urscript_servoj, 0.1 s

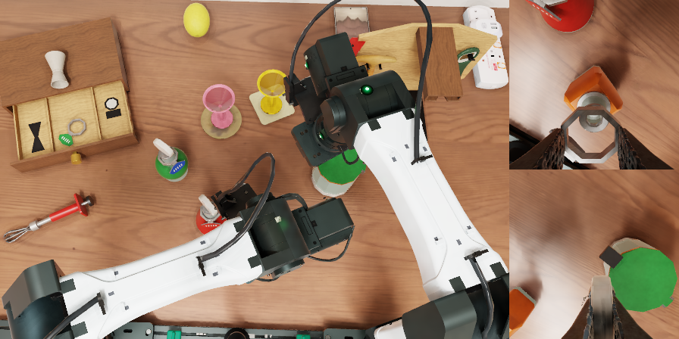R joints 21 96 89 -71 -3 -11, 327 -123 193, 18 11 -98, 52 -86 0, 11. L joints -67 101 87 -76 -10 -101, 161 -31 149, 17 9 -98, 57 -82 2, 36. Camera 47 -26 869, 32 1 -95, 3 -100 0
servoj([0.3619, 1.6722, 1.5616, -1.2456, -0.0466, -0.1858]) # right
rq_move(227) # right
servoj([-1.1674, 1.7672, 1.5204, -1.3303, -0.1829, -1.7605]) # left
rq_move(159) # left

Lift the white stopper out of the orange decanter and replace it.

rq_move(255) # right
servoj([-1.1820, 1.8055, 1.5175, -1.3158, -0.1940, -1.7669]) # left
rq_move(255) # left
